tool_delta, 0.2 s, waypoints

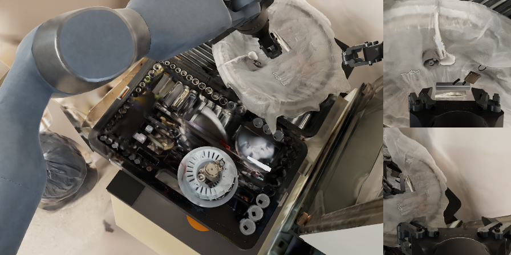R 456 639 417, 24 84 49, 92 -36 17, 103. L 320 820 532, 54 81 24, -39 -2 92, 76. Camera 870, 14 93 34, 99 -15 0

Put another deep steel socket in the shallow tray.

R500500500500500500500 L500502505499500500501
